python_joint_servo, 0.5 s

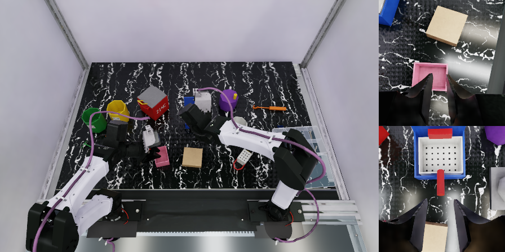R joints 52 99 71 -22 35 38, 320 -18 126, 77 5 -64, 6 -100 -1, 34. L joints -14 55 31 -26 47 43, 197 143 111, 25 -82 -51, -96 -27 -3, 19. Camera -176 11 952, 51 1 -86, 0 -100 -1
right.servo_j([0.910, 1.733, 1.243, -0.392, 0.613, 0.666])
right.gripper.move(0.034)
left.servo_j([-0.249, 0.958, 0.539, -0.453, 0.818, 0.746])
left.gripper.move(0.019)

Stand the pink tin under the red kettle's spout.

right.servo_j([0.911, 1.739, 1.243, -0.392, 0.613, 0.666])
left.servo_j([-0.252, 0.963, 0.525, -0.481, 0.856, 0.763])
left.gripper.move(0.018)
